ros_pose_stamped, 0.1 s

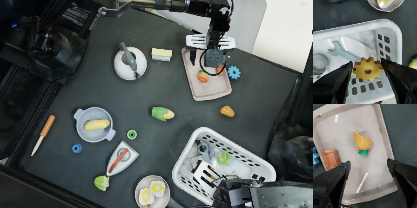R -171 46 64, 33 12 -94, 33 -94 0, 57. L 187 170 151, 11 -17 -98, -24 -96 14, 46. Camera 151 0 756, -17 -7 -98, -40 92 1
right_pose: {position: {x: -0.1709, y: 0.0462, z: 0.0643}, orientation: {x: -0.970, y: -0.166, z: -0.175, w: 0.032}}
right_gripper: {position: 0.0570}
left_pose: {position: {x: 0.1870, y: 0.1700, z: 0.1509}, orientation: {x: 0.988, y: -0.116, z: 0.067, w: 0.080}}
left_gripper: {position: 0.0463}

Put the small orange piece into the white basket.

right_pose: {position: {x: -0.1705, y: 0.0495, z: 0.0734}, orientation: {x: -0.971, y: -0.160, z: -0.170, w: 0.039}}
right_gripper: {position: 0.0562}
left_pose: {position: {x: 0.1970, y: 0.1724, z: 0.1005}, orientation: {x: 0.993, y: -0.089, z: 0.047, w: 0.054}}
left_gripper: {position: 0.0008}
